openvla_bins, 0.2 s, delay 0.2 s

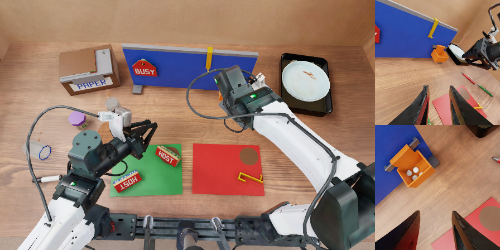R 155 -53 730, 18 -9 98, 71 70 -7, 40. L -104 2 658, 66 -55 51, 71 26 -65, 26. Camera 799, 1 -45 -89

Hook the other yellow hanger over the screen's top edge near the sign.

144 162 131 106 109 176 107 128 128 128 128 128 128 72
